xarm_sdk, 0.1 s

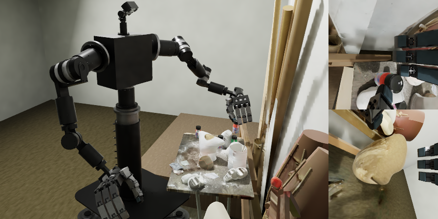R 524 -481 95, 62 16 -77, -16 98 8, 114, tips -112 -40 144, -161 -173 131, -137 -196 130, -110 -215 123. L 480 492 152, 10 11 -99, 94 -35 6, 29, tips -112 65 131, -106 109 130, -74 118 126, -52 137 120. Base. Head 28 52. Camera 1299 -1174 895, -61 71 -34, 76 65 0
right.set_servo_cartesian([523.9, -481.0, 95.5, 174.4, 39.5, -174.1])
right.set_gripper_position(850)
right.move_thumb(-111.8, -40.3, 144.2)
right.move_index(-160.9, -172.9, 130.9)
right.move_middle(-136.6, -196.1, 130.5)
right.move_ring(-110.1, -215.3, 122.6)
left.set_servo_cartesian([479.9, 492.2, 152.1, 176.6, -7.9, 70.1])
left.set_gripper_position(214)
left.move_thumb(-111.7, 65.0, 131.4)
left.move_index(-105.5, 108.7, 129.9)
left.move_middle(-74.4, 117.9, 126.5)
left.move_ring(-51.9, 136.7, 119.7)
base.move(0.0, 0.0, 0.0)
head.move(28.0, 51.9)

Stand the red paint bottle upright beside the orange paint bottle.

right.set_servo_cartesian([523.9, -480.9, 95.5, 174.4, 39.6, -174.1])
right.move_index(-160.8, -172.8, 131.0)
right.move_ring(-110.2, -215.5, 122.5)
left.set_servo_cartesian([469.8, 491.8, 158.0, 176.6, -7.8, 71.1])
left.set_gripper_position(205)
left.move_thumb(-111.3, 64.2, 132.0)
left.move_index(-105.1, 108.3, 130.5)
left.move_middle(-74.3, 117.7, 126.4)
left.move_ring(-51.8, 136.6, 119.6)
head.move(27.9, 51.9)
